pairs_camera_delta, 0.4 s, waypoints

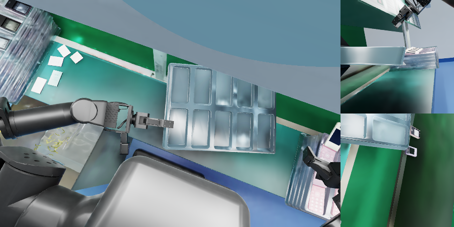R 471 105 580, 8 -65 76, 99 10 -2, 107. L -5 39 687, 99 14 10, -11 5 99, 16. Camera 850, 0 -22 -98

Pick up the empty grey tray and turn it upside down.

R: position x=+0 y=+0 z=+0 rotation rx=+0.0 ry=+0.1 rz=+0.0 | L: position x=-19 y=-10 z=-15 rotation rx=+6.8 ry=-7.0 rz=+8.6 grip=-16
